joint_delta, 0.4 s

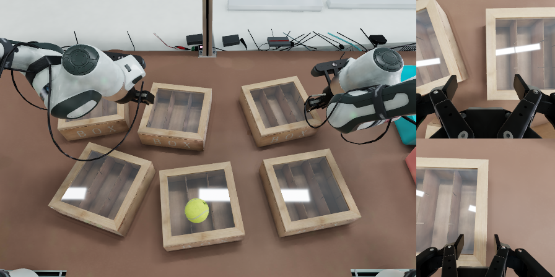R joints 11 16 1 -135 -2 172 1, 584 -386 110, 34 8 -94, 24 -97 0, 55. L joints -23 11 -4 -131 31 163 -46, 558 238 179, 42 -6 -90, -15 -99 -1, 88. Camera -4 1 881, 51 0 -86, 0 -100 0

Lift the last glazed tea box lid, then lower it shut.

R500500500500500498500499 L512467488492464467546501
